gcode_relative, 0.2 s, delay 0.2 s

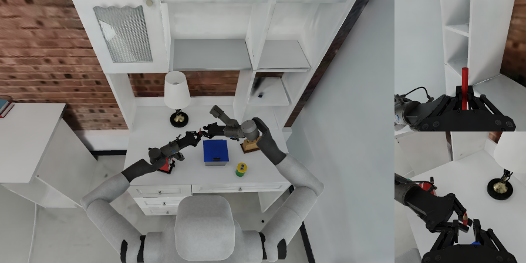R 526 -29 306, 42 73 -55, 87 -50 0, 23. L 537 -16 255, 50 -86 0, 86 50 -1, 8. Camera -96 25 1195, 57 -2 -82, -2 -100 1

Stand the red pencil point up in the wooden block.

T1 G91 G1 X1.7 Y3.2 Z-2.9 A0.0 B0.0 C0.0 S24.3
T2 G91 G1 X0.0 Y0.0 Z0.0 A0.0 B0.0 C0.0 S0.0
